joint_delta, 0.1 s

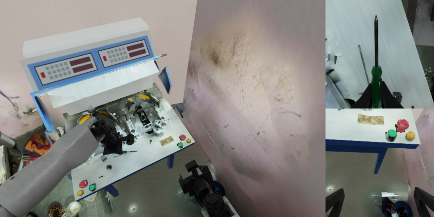R joints 28 -11 21 116 9 -36 0, 388 -61 80, 73 23 -64, 41 -90 14, 89. L joints 18 50 -40 -94 -18 28 73, 485 271 80, -5 -25 -97, -99 -7 7, 11. Torso joints -205. Base. Camera 158 60 825, 63 0 -78, 0 -100 0

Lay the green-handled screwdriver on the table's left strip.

R500500500500500500500499 L448519552468549537463489
